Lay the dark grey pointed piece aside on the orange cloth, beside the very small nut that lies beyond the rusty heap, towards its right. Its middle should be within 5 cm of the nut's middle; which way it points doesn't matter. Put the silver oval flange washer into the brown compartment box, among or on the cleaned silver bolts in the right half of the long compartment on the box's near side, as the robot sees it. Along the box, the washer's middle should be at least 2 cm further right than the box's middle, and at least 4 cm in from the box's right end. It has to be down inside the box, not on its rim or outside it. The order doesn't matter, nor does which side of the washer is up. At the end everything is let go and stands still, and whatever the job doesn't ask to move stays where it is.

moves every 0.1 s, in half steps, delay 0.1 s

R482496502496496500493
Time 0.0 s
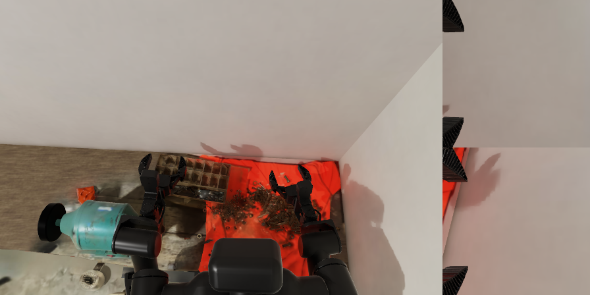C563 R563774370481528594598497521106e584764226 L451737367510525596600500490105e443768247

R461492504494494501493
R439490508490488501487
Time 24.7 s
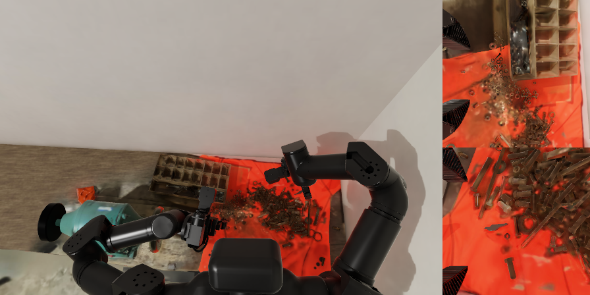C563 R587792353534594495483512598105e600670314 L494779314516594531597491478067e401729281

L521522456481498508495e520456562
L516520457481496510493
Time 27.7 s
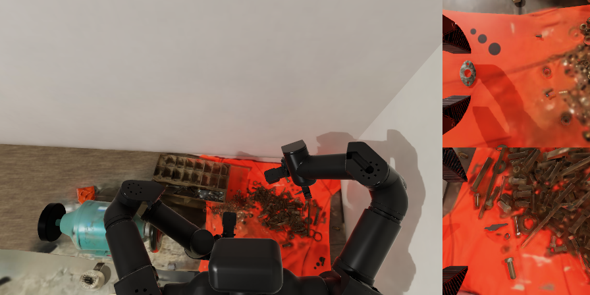C563 R587792353534594495483512598105e600670314 L505806285501600500600499490057e429713312

L498510500500498502500
L500512500
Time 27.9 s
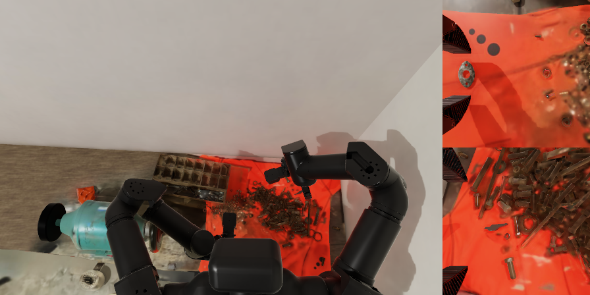C563 R587792353534594495483512598105e600670314 L505807285500600500600500491057e430713312

L498512496e513494507
L498512498e515492508
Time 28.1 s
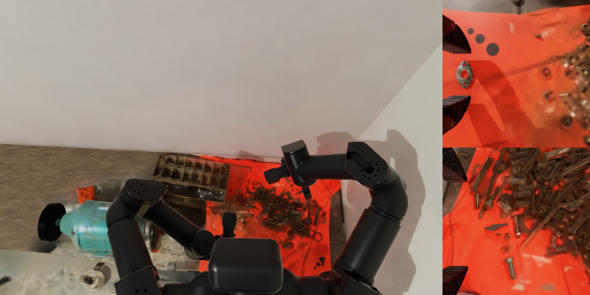C563 R587792353534594495483512598105e600670314 L505808285500600500600500491057e431712313

L498514502
L498512500
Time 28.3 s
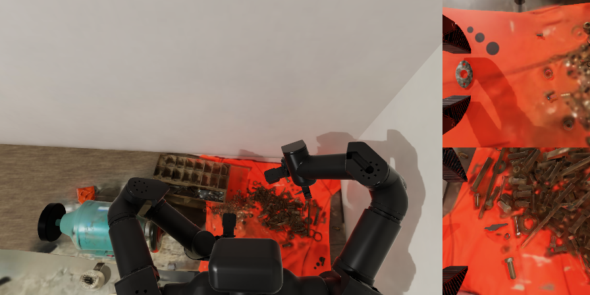C563 R587792353534594495483512598105e600670314 L504809285500600500600500491057e432712313

L500508498
L500506498
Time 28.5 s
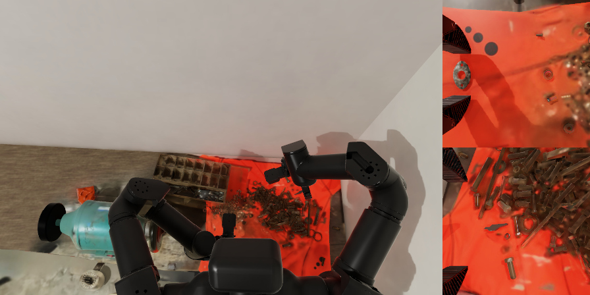C563 R587792353534594495483512598105e600670314 L504810285500600500600500491057e432712313

L500508500
L500508500
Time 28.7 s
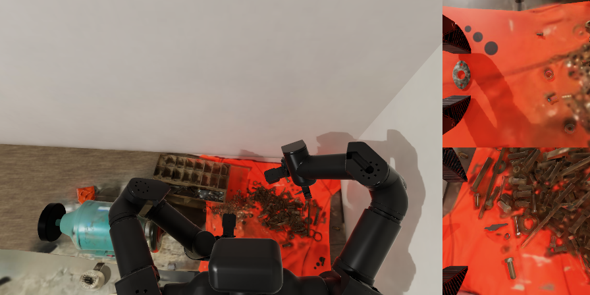C563 R587792353534594495483512598105e600670314 L504811285500600500600500491057e432712313

L500508498
L500508498
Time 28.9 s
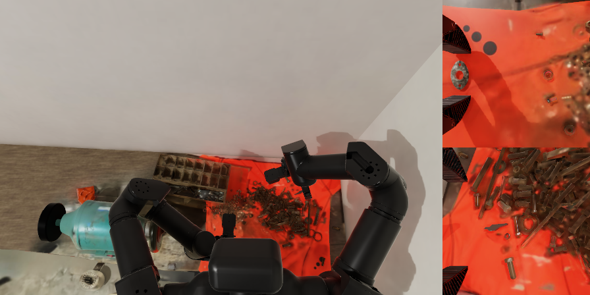C563 R587792353534594495483512598105e600670314 L504811285500600500600500491057e432713313

L500508498
L500500500
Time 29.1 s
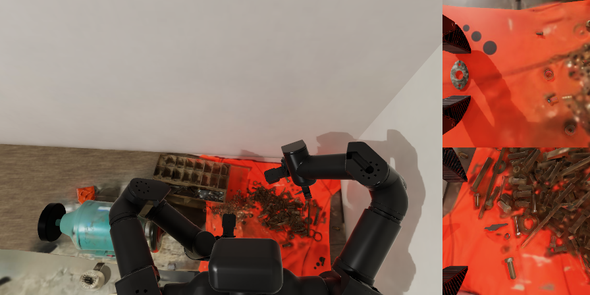C563 R587792353534594495483512598105e600670314 L504811285500600500600500491058e432713313

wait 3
L500500500500500500460
L500500500500500500460
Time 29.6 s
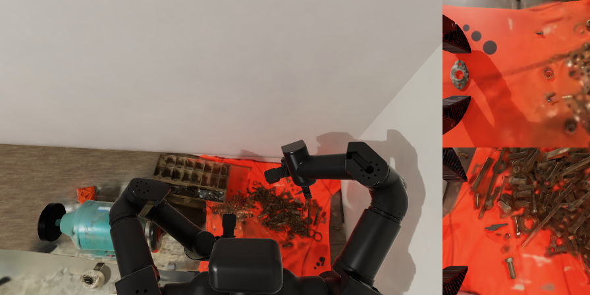C563 R587792353534594495483512598105e600670314 L504811285499600500600501491050e432713313

L502500500500500498460
L502502500500500498461
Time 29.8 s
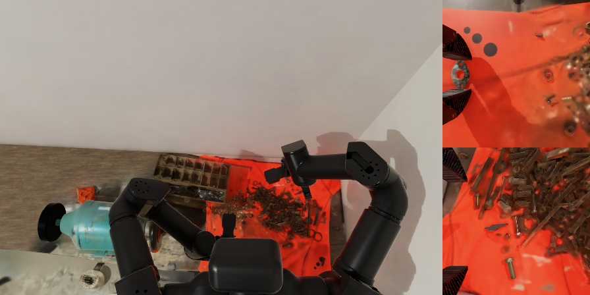C563 R587792353534594495483512598105e600670314 L504811285499600500600501491039e432712313

L502502500500500498461
L504502500500500498461
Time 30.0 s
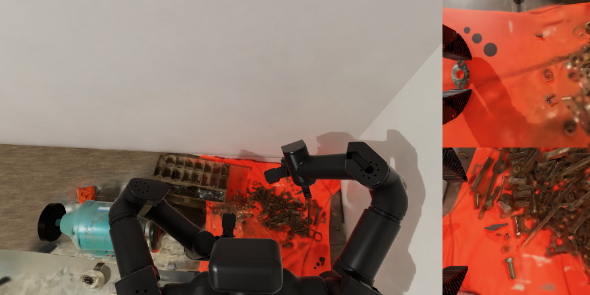C563 R587792353534594495483512598105e600670314 L504811285499600500600501491039e432712313

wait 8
L502492500
L502484500
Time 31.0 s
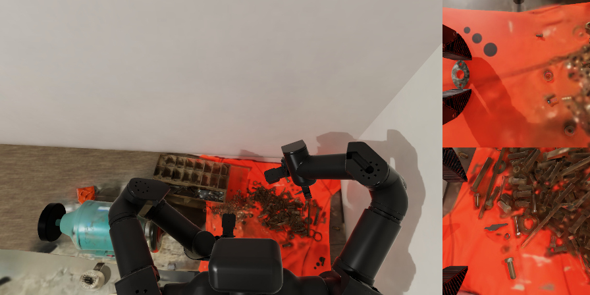C563 R587792353534594495483512598105e600670314 L504810285500600500600500491039e432712313

L499460510
L496442520
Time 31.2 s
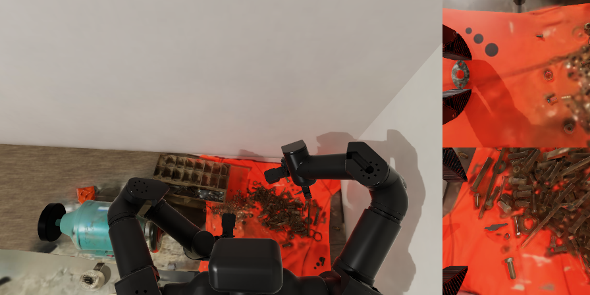C563 R587792353534594495483512598105e600670314 L503807285500600499600500491039e430710313

L493448546
L488460561500502500490
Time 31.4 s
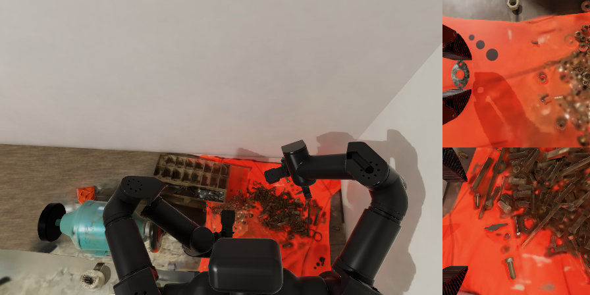C563 R587792353534594495483512598105e600670314 L502802288500600499600500490039e427706313

L485466573502502500490
L493478550
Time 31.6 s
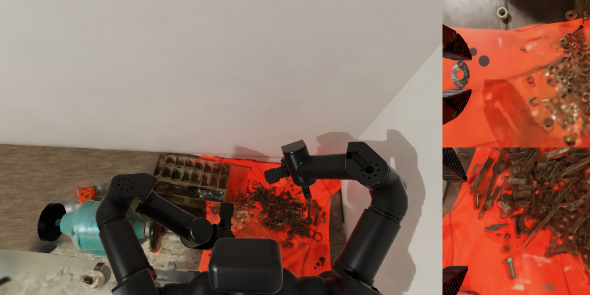C563 R587792353534594495483512598105e600670314 L501799295499600498599500489039e424702312

L491490549502502500490
L484494559
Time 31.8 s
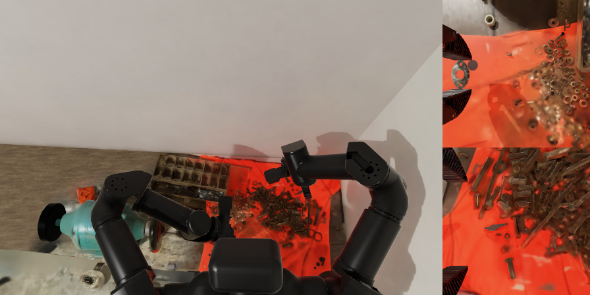C563 R587792353534594495483512598105e600670314 L500798298499600498599500487039e422699311

L482494581502502500490
L489496551e481502490
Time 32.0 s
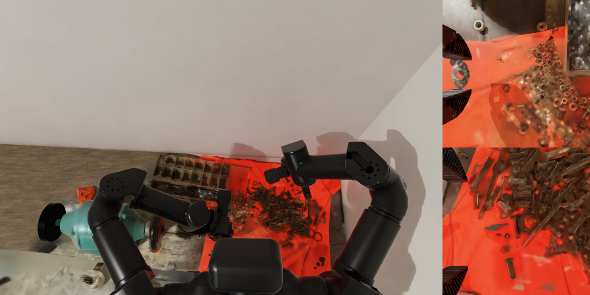C563 R587792353534594495483512598105e600670314 L498797306499600498599500486039e421697310

L487496551e481510488
L486496557500502498490
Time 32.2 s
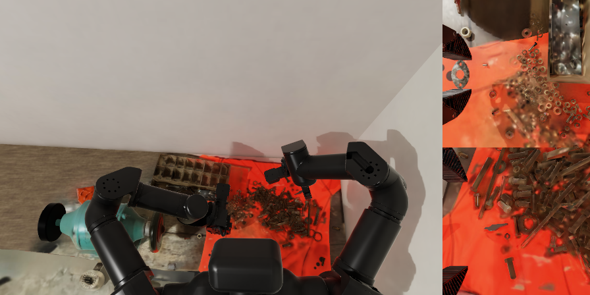C563 R587792353534594495483512598105e600670314 L497797310499600498599501486039e419697310

L482494575
L487496551
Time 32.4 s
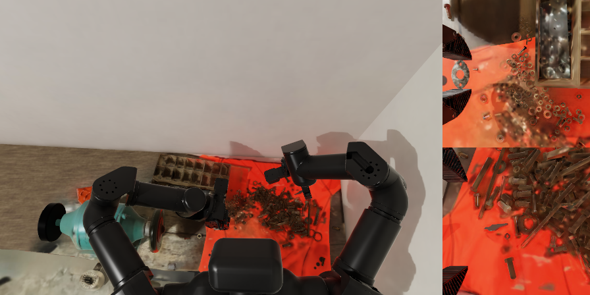C563 R587792353534594495483512598105e600670314 L495797317500600499599500485039e418696309

L487496551500500500490e494508495
L484496559500504500490e496510498
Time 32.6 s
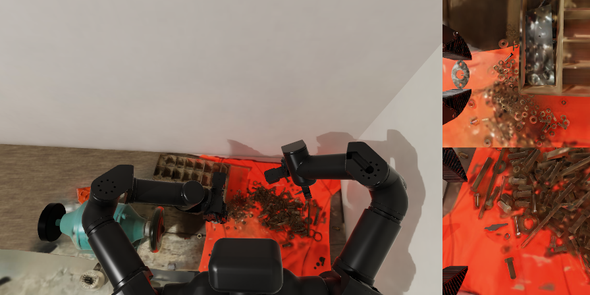C563 R587792353534594495483512598105e600670314 L494796321500600498599500484039e418696309

L480496574
L487498547
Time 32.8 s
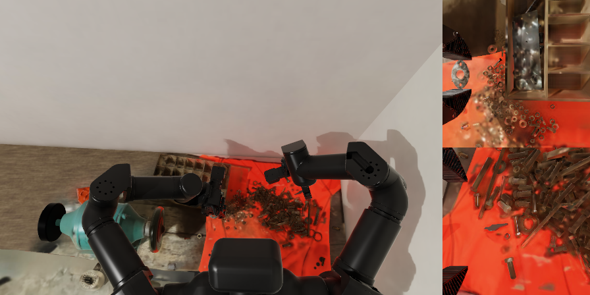C563 R587792353534594495483512598105e600670314 L491796328500600499599500484039e418697309

L487496549502502500490
L486496555
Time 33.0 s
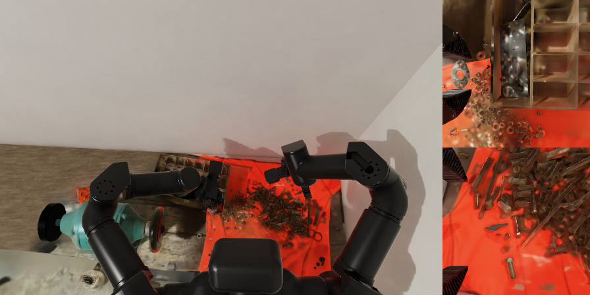C563 R587792353534594495483512598105e600670314 L490796332500600498598500483039e419696309

L484496563e506510503
L489496551502500498490e504514502
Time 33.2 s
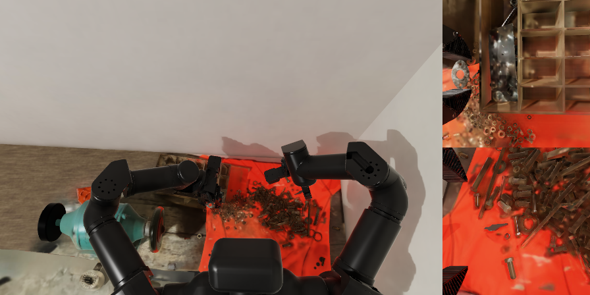C563 R587792353534594495483512598105e600670314 L488796339499600499598501483039e419697310

L495500526
L494500521
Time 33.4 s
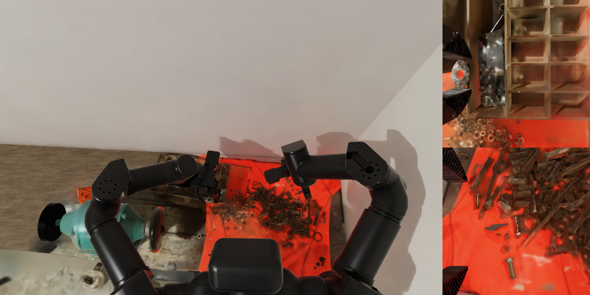C563 R587792353534594495483512598105e600670314 L487796342500600500599500483039e420698310

L494500521
L493500525
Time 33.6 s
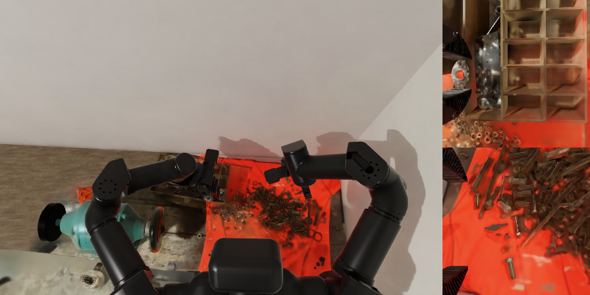C563 R587792353534594495483512598105e600670314 L486796344500600499599499483039e420698310

L496500522
L496500518
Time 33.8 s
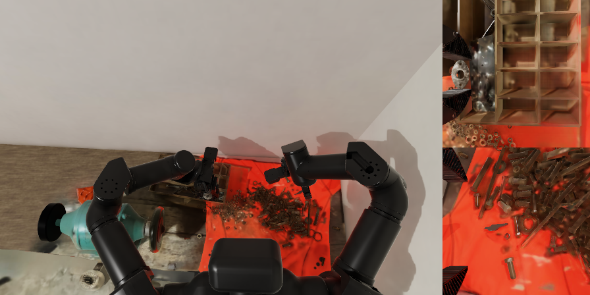C563 R587792353534594495483512598105e600670314 L486796346501600499599499483039e421698311

L498500516
L498498516
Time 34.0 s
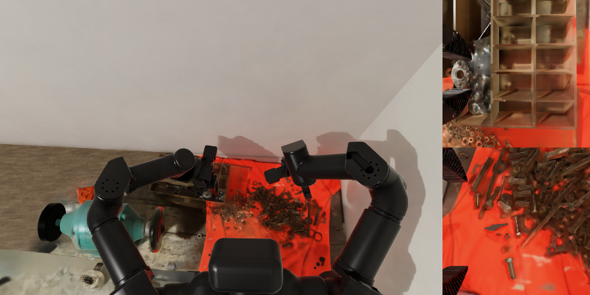C563 R587792353534594495483512598105e600670314 L485796347501600499599499483039e421698311

L496498516e504512500
L497500514e502512500
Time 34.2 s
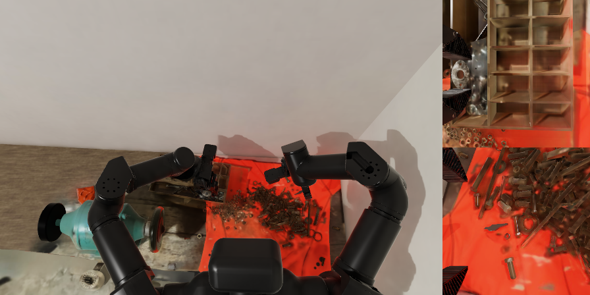C563 R587792353534594495483512598105e600670314 L485796349500600500598500483039e422698311

L501502506
hold
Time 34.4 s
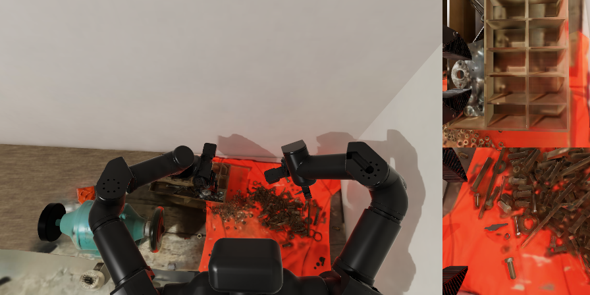C563 R587792353534594495483512598105e600670314 L484796350500600500599500483039e422699311

hold
hold
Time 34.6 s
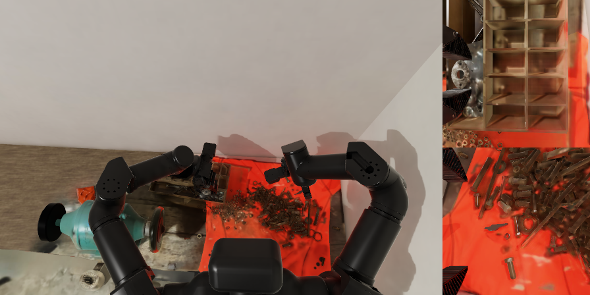C563 R587792353534594495483512598105e600670314 L485796350500600500599499483039e422699311

L504508496502504500490
L507520495
L507526495
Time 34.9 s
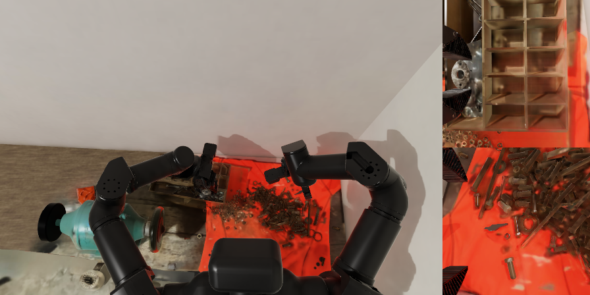C563 R587792353534594495483512598105e600670314 L485798349500600501598500481039e422700311

L502528496
L498526500
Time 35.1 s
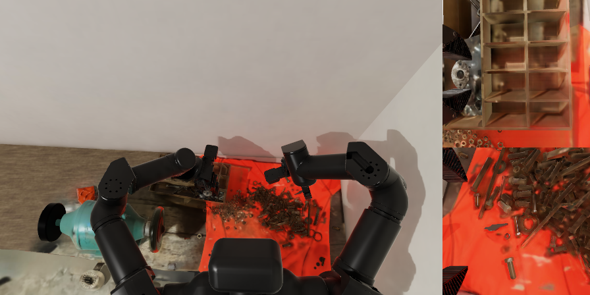C563 R587792353534594495483512598105e600670314 L486800349501600501598499481039e423701311

L498520498
L498512500
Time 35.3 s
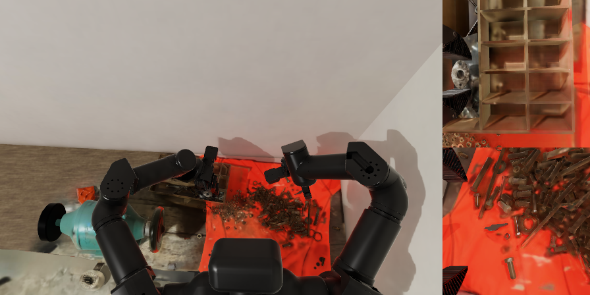C563 R587792353534594495483512598105e600670314 L486802349501600500598500481039e423702311

L498512500
L498514500
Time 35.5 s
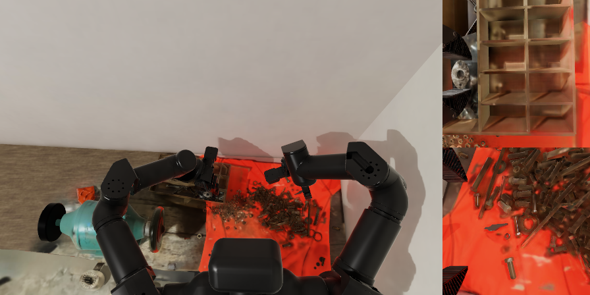C563 R587792353534594495483512598105e600670314 L486803349501600501598499481039e424703311

L498518498
L498518500
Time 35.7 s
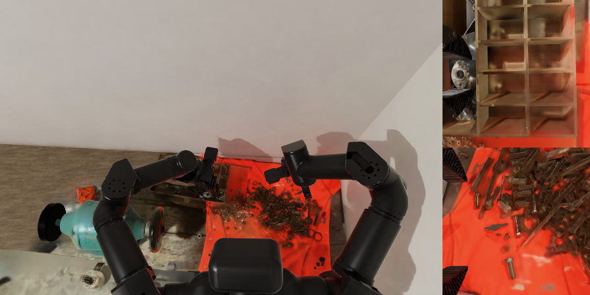C563 R587792353534594495483512598105e600670314 L485805349501600501598499481039e424703312

L498512500
L498504500
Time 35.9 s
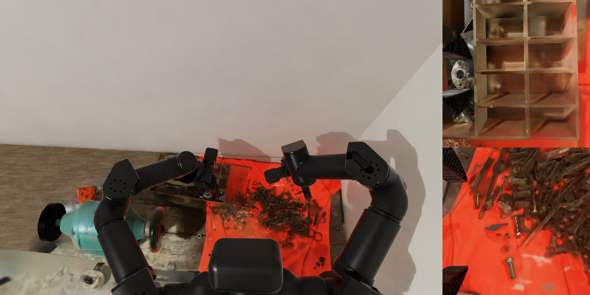C563 R587792353534594495483512598105e600670314 L485806349501600500598500481039e424704312

hold
hold
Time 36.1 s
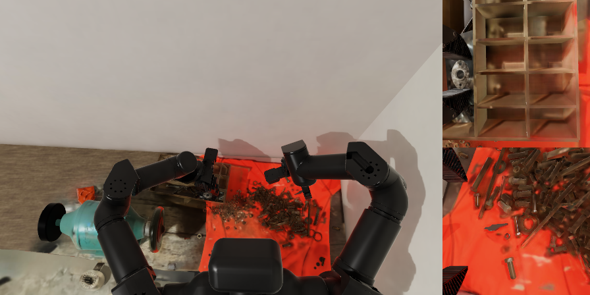C563 R587792353534594495483512598105e600670314 L485806349501600500598500481039e424704312

hold
L500502498500500502514
L500502498500500502513
L500500500500500500511
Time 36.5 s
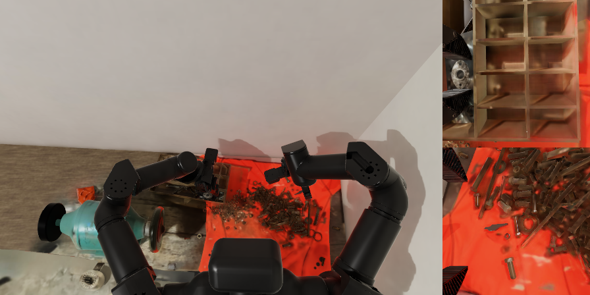C563 R587792353534594495483512598105e600670314 L485806349500600500598500481043e424704312

hold
hold
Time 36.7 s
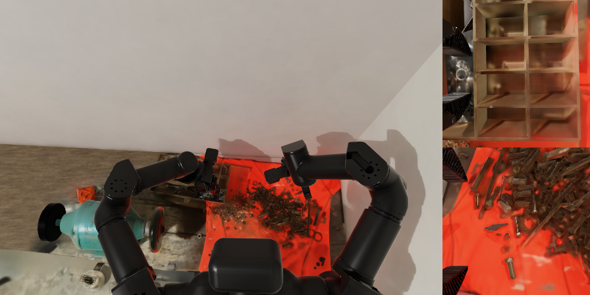C563 R587792353534594495483512598105e600670314 L486806349500600500598500481051e425704312

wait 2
L498492500
L500484500
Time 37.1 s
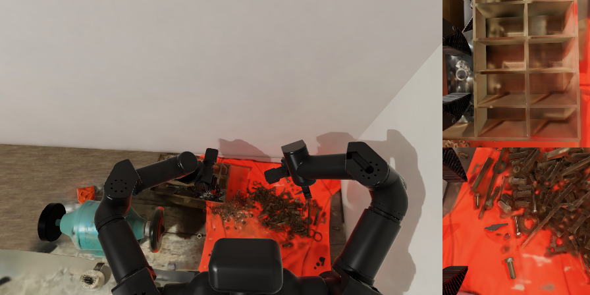C563 R587792353534594495483512598105e600670314 L485806349500600500598500481051e424704312

L502464500
L502448500
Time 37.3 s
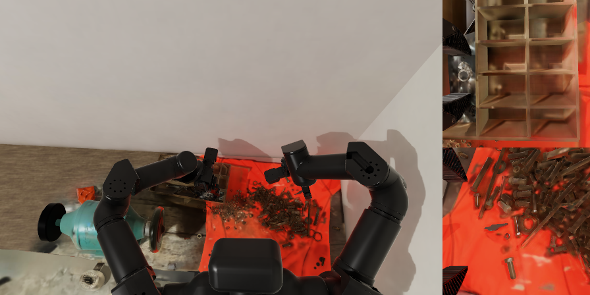C563 R587792353534594495483512598105e600670314 L485803348499600500598501481051e423702311

L504440504502502500523
L504442504502502500523
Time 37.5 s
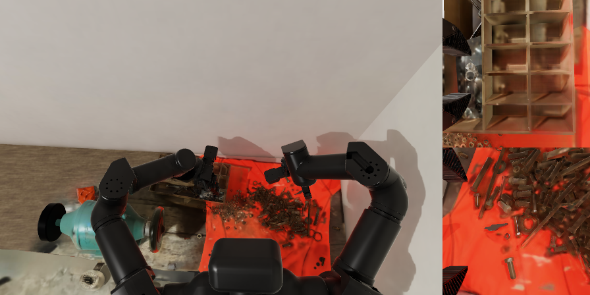C563 R587792353534594495483512598105e600670314 L485797349499600500598501481057e423699311

L504458502502500498540
L502474502500500498537e490502495
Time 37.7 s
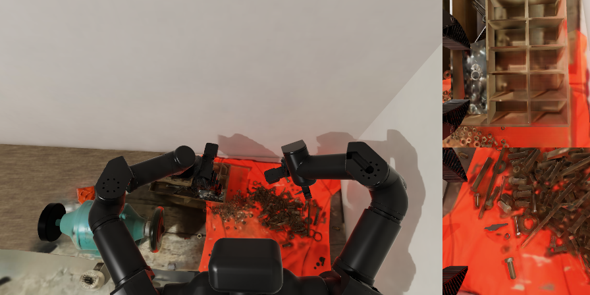C563 R587792353534594495483512598105e600670314 L485793349499600501598501481078e422698311

L502488500500500500527e496508498
L506496501500500498513
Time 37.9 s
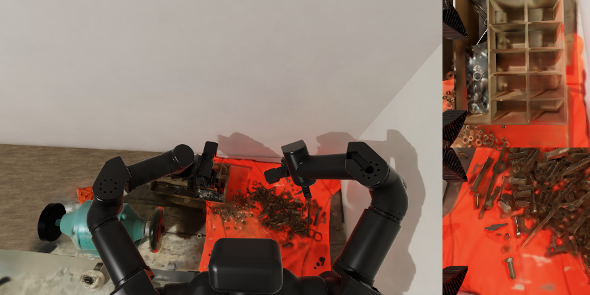C563 R587792353534594495483512598105e600670314 L485791349499600501598501481102e421698311

hold
hold
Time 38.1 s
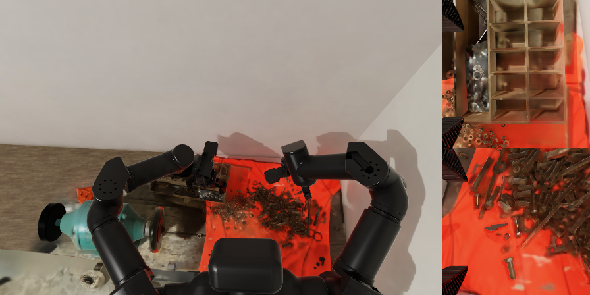C563 R587792353534594495483512598105e600670314 L485791349500600501598501481106e421698311

hold
hold
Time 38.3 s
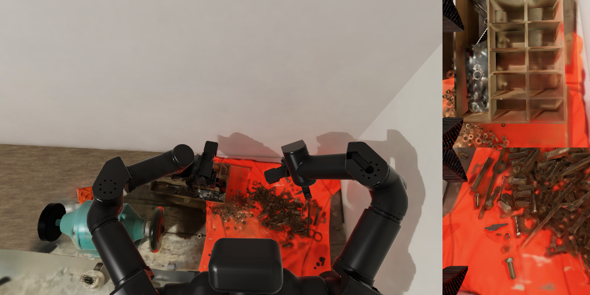C563 R587792353534594495483512598105e600670314 L485791349500600501598500481106e421698311

hold
hold
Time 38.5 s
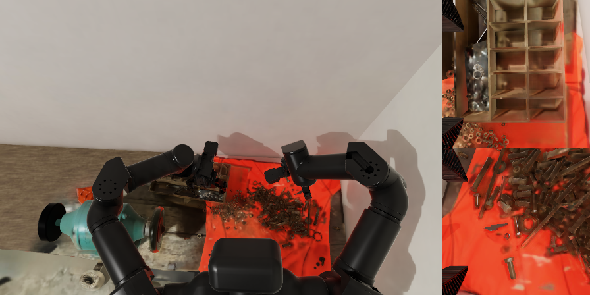C563 R587792353534594495483512598105e600670314 L485791349500600501598500481106e421698310

hold
hold
